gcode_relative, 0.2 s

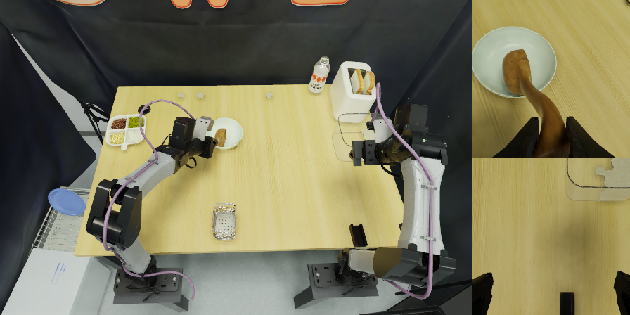R 279 -359 304, 49 1 -87, 1 -100 -1, 90. L 430 106 170, 60 -52 -60, -48 -84 25, 19. Camera -161 42 1002, 53 -2 -85, -3 -100 1

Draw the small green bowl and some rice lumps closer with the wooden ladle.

T2 G91 G1 X-39.6 Y11.4 Z-1.7 A-0.1 B-0.1 C-2.3 S0.0
